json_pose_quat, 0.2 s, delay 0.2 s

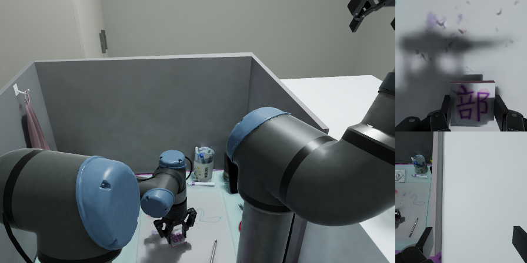R 370 -494 725, 48 -2 -88, -1 -100 2, 87. L 468 -64 52, 0 0 -100, 32 -95 0, 49. Camera -263 -37 869, 86 -11 -50, -13 -99 0
{"right": {"position": [0.370, -0.494, 0.725], "rotation": [0.010, 0.968, -0.003, 0.250], "gripper": 0.087}, "left": {"position": [0.468, -0.064, 0.052], "rotation": [0.001, 0.987, 0.163, -0.002], "gripper": 0.049}}

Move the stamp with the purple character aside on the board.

{"left": {"position": [0.406, -0.062, 0.027], "rotation": [0.001, 0.987, 0.163, 0.000], "gripper": 0.009}}
